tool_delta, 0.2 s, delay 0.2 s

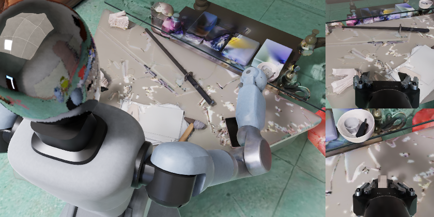R 439 1108 742, 30 91 27, 60 4 -80, 24. L -275 993 765, 53 74 41, 62 0 -79, 80. Camera 1163, 0 84 54, 100 0 0

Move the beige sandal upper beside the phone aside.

R520499550506500478476 L500500500500500500501
